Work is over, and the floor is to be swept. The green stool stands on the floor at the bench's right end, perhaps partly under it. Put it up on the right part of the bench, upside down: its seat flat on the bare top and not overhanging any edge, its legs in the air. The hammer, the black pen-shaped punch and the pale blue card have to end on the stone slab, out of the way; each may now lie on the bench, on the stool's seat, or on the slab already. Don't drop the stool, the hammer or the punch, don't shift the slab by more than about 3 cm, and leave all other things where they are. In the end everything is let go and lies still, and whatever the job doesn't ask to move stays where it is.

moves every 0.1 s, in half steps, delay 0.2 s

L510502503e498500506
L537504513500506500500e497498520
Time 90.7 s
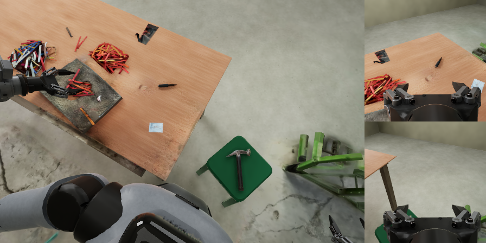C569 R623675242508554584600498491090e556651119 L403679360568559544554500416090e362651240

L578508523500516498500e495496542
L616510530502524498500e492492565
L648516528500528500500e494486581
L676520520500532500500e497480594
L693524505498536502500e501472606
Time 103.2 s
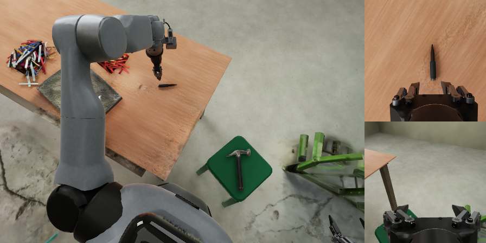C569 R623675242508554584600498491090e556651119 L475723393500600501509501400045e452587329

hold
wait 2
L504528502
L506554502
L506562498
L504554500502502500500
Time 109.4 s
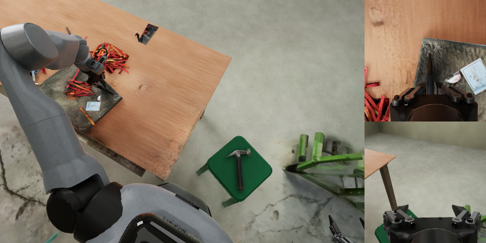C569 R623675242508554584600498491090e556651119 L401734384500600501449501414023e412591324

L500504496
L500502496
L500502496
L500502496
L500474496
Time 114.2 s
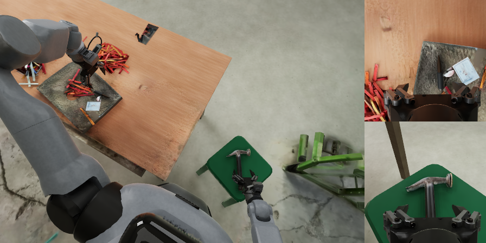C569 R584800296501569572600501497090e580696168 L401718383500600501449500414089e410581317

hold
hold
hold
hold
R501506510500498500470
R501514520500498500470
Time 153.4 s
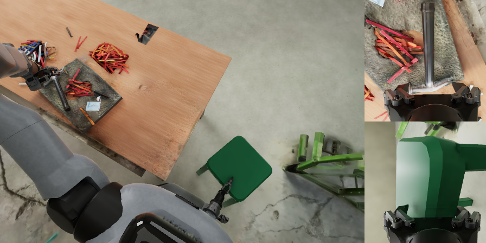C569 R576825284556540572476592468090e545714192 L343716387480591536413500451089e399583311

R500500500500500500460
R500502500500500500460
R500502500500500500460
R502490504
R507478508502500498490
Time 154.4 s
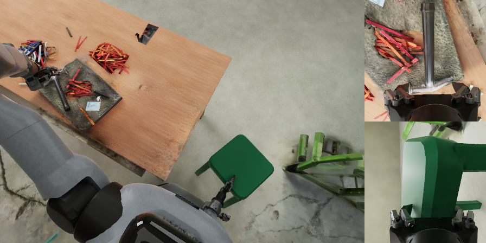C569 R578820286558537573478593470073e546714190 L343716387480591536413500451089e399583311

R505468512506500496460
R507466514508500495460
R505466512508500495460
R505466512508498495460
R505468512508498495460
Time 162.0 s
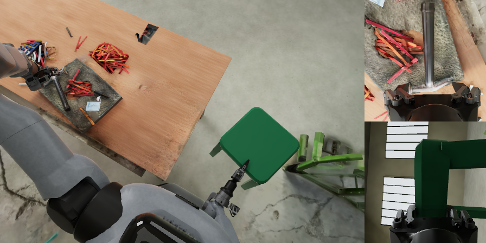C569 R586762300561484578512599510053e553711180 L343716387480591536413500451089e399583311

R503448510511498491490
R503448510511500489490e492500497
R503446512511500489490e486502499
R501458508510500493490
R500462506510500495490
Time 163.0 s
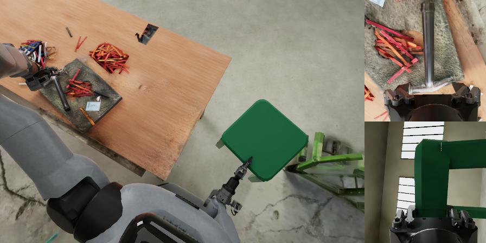C569 R586749302559472576521596519053e551711179 L343716387480591536413500451089e399583311

R500452506511500491490
R500454506512500493490
R498458504510500493490
R498454506510500493490
R498450506511500491490
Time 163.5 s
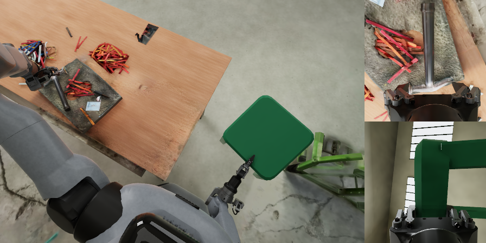C569 R587742302558465574526594524053e549711179 L343716387480591536413500451089e399583311

R500446506511500489490e488502501
R501444508511500489490e486502501
R502448506512502493490
R500454504510500493490
R496450504511500491490
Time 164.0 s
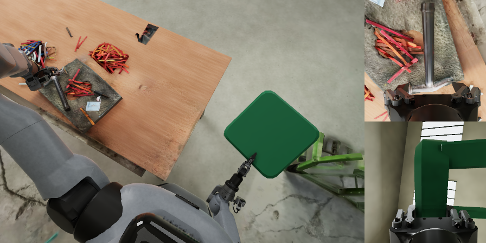C569 R587734303556459572531591529053e548712179 L343716387480591536413500451089e399583311

R496446504511500489490
R500454504509500491490
R500454506512500493490e486502505
R500450504511500491490e484504505
R500450502511502491490
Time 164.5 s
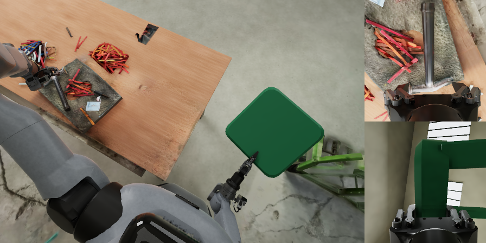C569 R587728304555453570534588532053e548712179 L343716387480591536413500451089e399583311

R500452502509502491490
R496448504511500491490
R496442504513500491490
R498442504513500489490
R498444504511500489490
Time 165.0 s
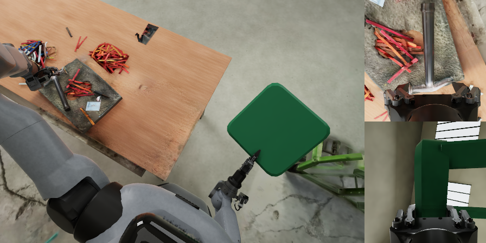C569 R587721304553448566538585536053e546712180 L343716387480591536413500451089e399583311

R498456502509500491490e486502505
R498456502509502491490e484504505
R500456500510502493490
R500452500509502491490
R498446502511502491490
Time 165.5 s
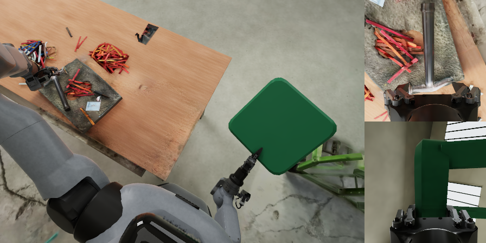C569 R587714304551442563543581540053e545713181 L343716387480591536413500451089e399583311

R498444502511502489490
R496444502511500489490
R496444500513500489490e493502511
R498446500513502489490e491504511
R500456498510502493490
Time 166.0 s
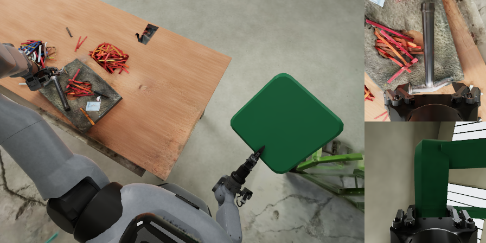C569 R587707305549437560548577543053e545713182 L343716387480591536413500451089e399583311

R498458500508500493490
R498454500509500491490
R498452500511502489490
R498446498511502489490
R496446498511502489490e493502511
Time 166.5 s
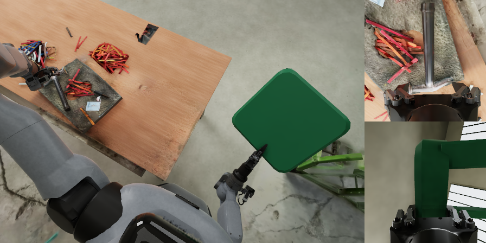C569 R588701305547432556551573546053e545713183 L343716387480591536413500451089e399583311

R496448498511502491490e491502511
R500452498510504493490
R500450498509502491490
R498458500509500491490
R498458498509502491490
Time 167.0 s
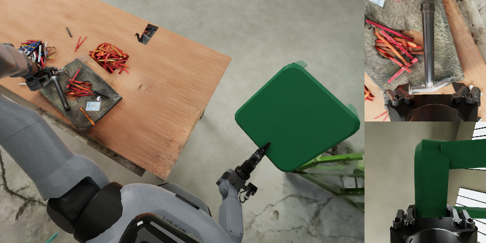C569 R588693305545427551556567548053e544713185 L343716387480591536413500451089e399583311

R496456496509502489490
R496450496509502489490
R496446496511502489490e495502514
R498448496511502489490e493502515
R498450496511502491490
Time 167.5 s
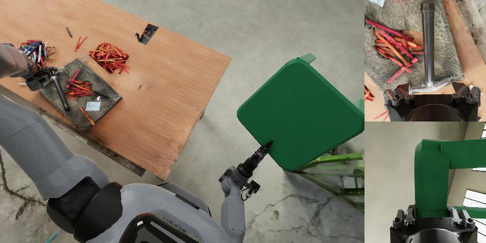C569 R588687305541422548560562550053e545714187 L343716387480591536413500451089e399583311

R498450496511502489490
R496448496511504489490
R496458496509502491490
R496460494507502491490
R494456494509502489490
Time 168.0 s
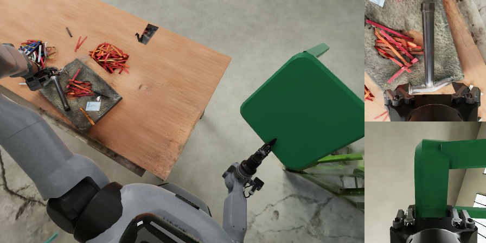C569 R588679305538418542565556551053e545714189 L343716387480591536413500451089e399583311

R496450494509504489490
R496450494509504489490
R496452494509502489490e497502514
R498454494509502489490e497502516
R499452492511504491490
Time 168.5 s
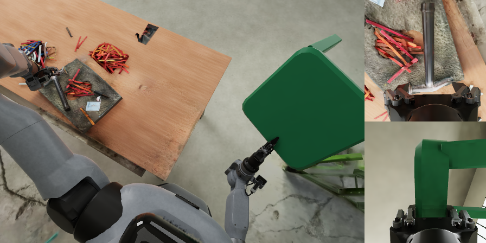C569 R587672304534414538570550552053e546714191 L343716387480591536413500451089e399583311

R497452492509504489490
R496460494507502491490
R496462494507502491490
R498460494509504491490
R495454492509504489490
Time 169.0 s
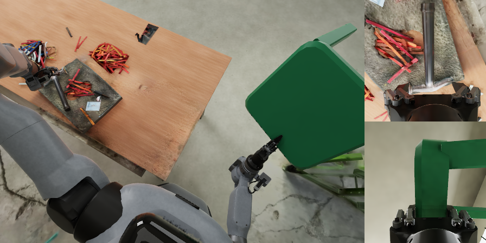C569 R588666303530411533573544552053e547714193 L343716387480591536413500451089e399583311

R493452490509504487490
R493454490509504487490
R497454490509504489490e499502518
R495454492509504489490e497502518
R497456492509504489490
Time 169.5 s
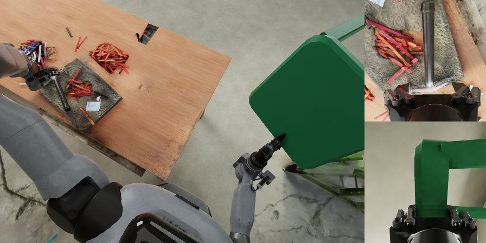C569 R587658302524407528578536551053e549714196 L343716387480591536413500451089e399583311

R497456492509504489490
R493454490509504487490
R491454489509506487490
R493456488509506487490
R495456490507504489490
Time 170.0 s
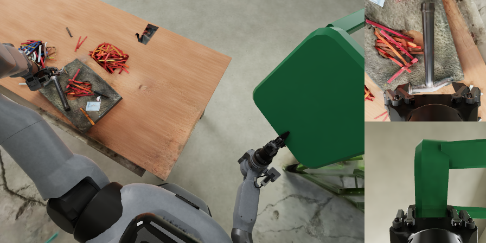C569 R587651302518404523582528550053e549714199 L343716387480591536413500451089e399583311

R495456490507504487490e503500516
R495456490509506487490e499500518
R499466490508504493490
R497468490507504491490
R493466492505504490490
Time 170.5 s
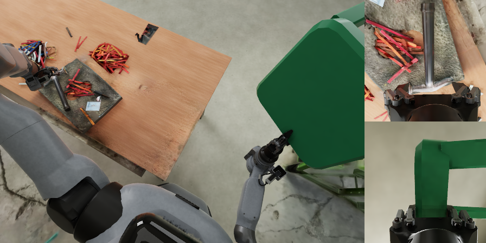C569 R586643300511402518586518547053e551714202 L343716387480591536413500451089e399583311

R495460490507506487490
R495458490507506489490
R495458488507508489490e503498520
R495458490507506487490e503498520
R499464490507504491490
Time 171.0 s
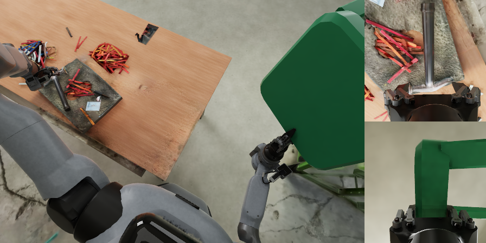C569 R585637299503401514589509544053e554714204 L343716387480591536413500451089e399583311

R497464490507506491490
R493464490507508487490
R493460488507508487490
R495460488507508487490
R495460490507506487490
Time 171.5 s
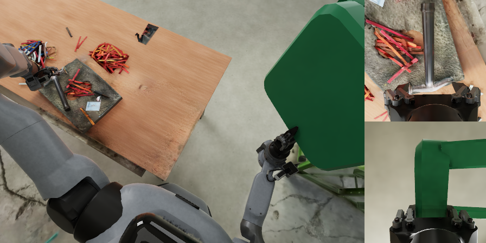C569 R583630298495401510592500539053e555713207 L343716387480591536413500451089e399583311

R497460490507506489490e507496520
R495462490507508489490e503498520
R495462490507508487490
R497462490507510487490
R495460488507510487490
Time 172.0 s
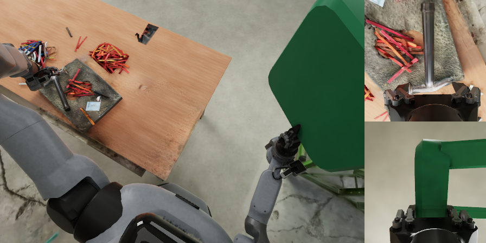C569 R581623297485401507593488534053e558712211 L343716387480591536413500451089e399583311

R495462490507510487490
R499472492505506492490e501498516
R499472492503506492490e499498516
R495468492505510490490
R495460490507512487490
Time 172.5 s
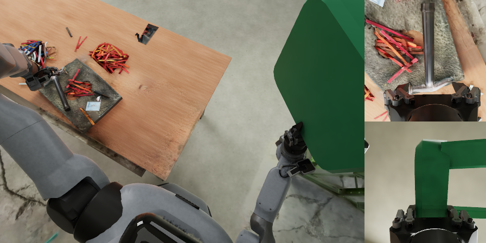C569 R579617296475403505594477526053e562711214 L343716387480591536413500451089e399583311

R497458490507512487490
R500468494503508492490
R498470494503510490490
R496468496505514486490
R498460494507516483490e516490523
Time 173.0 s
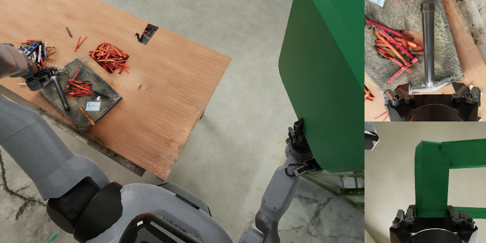C569 R577612296464407506592466518053e565709216 L343716387480591536413500451089e399583311

R500464494505512488490e508492522
R500466498503512488490
R496466504503516484490
R498466502503518484490
R502466506503520484490
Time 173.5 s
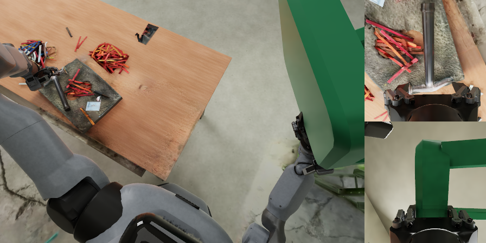C569 R573606298451414510587451506052e569707219 L343716387480591536413500451089e399583311

R503470512501522482490e519488517
R503472508501518486490e509490517
R509474507501518488490
R509478515499520486490
R509480513499518488490
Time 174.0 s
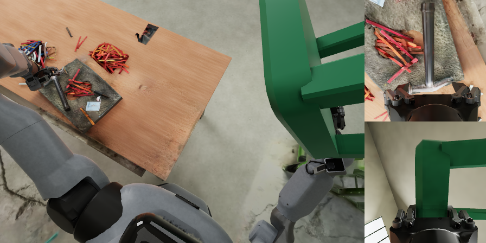C569 R571603303438424522576436493052e575704221 L343716387480591536413500451089e399583311

R511482513499516490490
R513484515499516490490
R513486519497518488490
R513480509502512494490
R514482505502510496490
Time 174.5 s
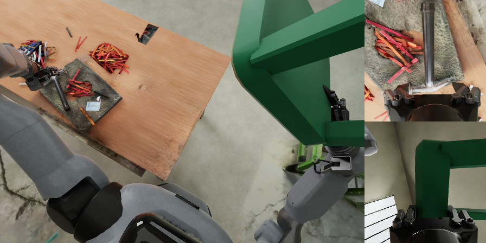C569 R571604310432436536564424486052e579701222 L343716387480591536413500451089e399583311

R515486511500512494490
R517492517497514492490
R515486515500514494490e503494512
R514480503502510500490e499498510
R512482503504508500490
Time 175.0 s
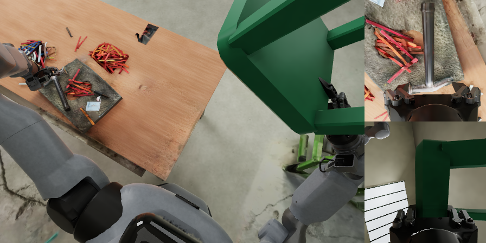C569 R573607316431446547554417483052e581700223 L343716387480591536413500451089e399583311

R513486509502508496490
R513492515500510496490
R513492515500510496490
R513492515500510496490
R510480503502506500490
